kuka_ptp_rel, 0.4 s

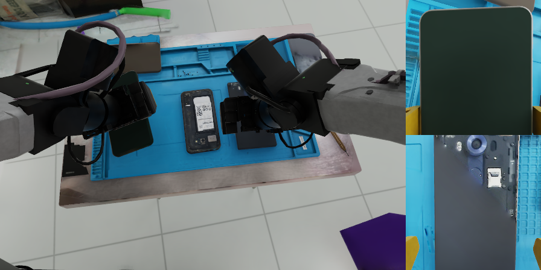R joints 41 109 68 -29 13 31, 331 -63 42, 39 7 -92, 14 -99 -1, 93. L joints -23 87 46 -20 -6 -42, 325 198 68, 48 -8 -87, 30 -92 24, 82. Camera 66 31 556, 40 2 -92, 3 -100 -1

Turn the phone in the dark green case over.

R: PTP_REL {A1 -3.86, A2 -6.76, A3 -8.24, A4 13.60, A5 -19.75, A6 7.57}
R: GRIP(93.6)
L: PTP_REL {A1 9.01, A2 -4.58, A3 -7.63, A4 14.56, A5 22.14, A6 -4.43}
L: GRIP(41.6)
